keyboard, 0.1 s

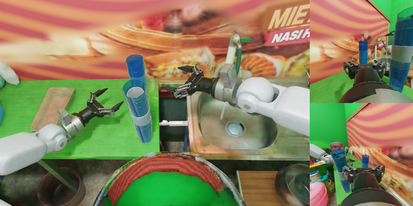R 16 634 559, -79 29 54, 57 0 82, 100. L -210 780 602, 69 8 72, 72 0 -70, 101. Camera 936, -5 82 58, 100 6 0

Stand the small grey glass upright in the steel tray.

R> d1 r3 s5 i1
